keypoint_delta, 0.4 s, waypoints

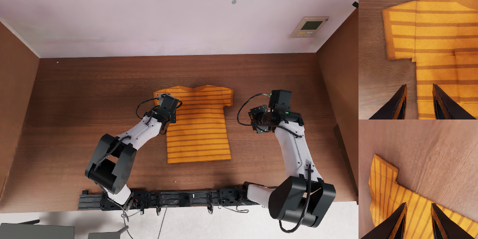R 321 766 297, -8 92 38, 30 38 -87, 31. L -60 843 355, 0 85 52, 100 -1 3, 32. Camera 901, 1 93 36, 100 -1 0

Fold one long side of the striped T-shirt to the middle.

R500500500499498504501501496 L502529504506498500497499500
